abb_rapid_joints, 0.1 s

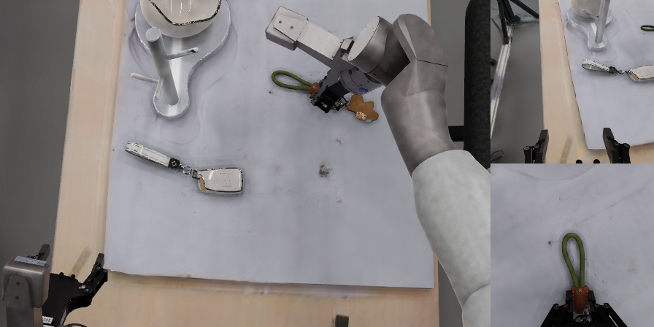R joints 50 8 -49 -33 -15 33 54, 552 -114 34, 14 24 -96, 88 -47 1, 17. L joints 59 13 1 -127 -6 14 2, 261 236 127, 81 -10 -58, -13 -99 -1, 70. Camera 166 -8 1108, 24 1 -97, 4 -100 0
T_ROB_R: MoveAbsJ [49.7,8.2,-48.9,-32.8,-14.6,32.9,53.7], vmax, fine, tool0;
T_ROB_R: g_MoveTo 17.4;
T_ROB_L: MoveAbsJ [59.0,13.5,1.0,-127.3,-6.4,13.6,2.1], vmax, fine, tool0;
T_ROB_L: g_MoveTo 70.2;

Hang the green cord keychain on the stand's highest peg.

T_ROB_R: MoveAbsJ [49.7,8.2,-48.9,-32.7,-14.6,33.0,53.7], vmax, fine, tool0;
T_ROB_R: g_MoveTo 0.0;
